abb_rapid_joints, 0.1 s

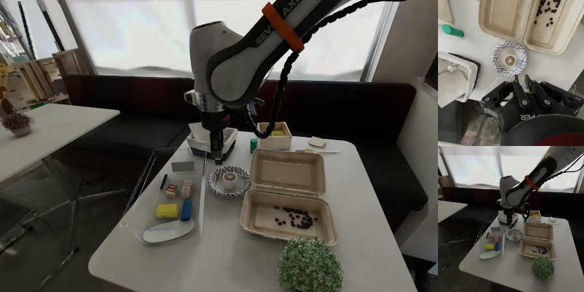R joints -16 36 22 -102 -19 135 -22, 657 45 153, 1 -1 -100, -61 79 -2, 23. Camera 335 399 518, 56 -62 -56, -77 -63 -7
MoveAbsJ [-15.6,36.1,21.8,-102.2,-18.8,135.5,-22.2], vmax, fine, tool0;
g_MoveTo 23.3;

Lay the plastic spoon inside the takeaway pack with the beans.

MoveAbsJ [-20.6,30.4,23.2,-110.6,-17.0,138.2,-26.4], vmax, fine, tool0;
g_MoveTo 24.3;
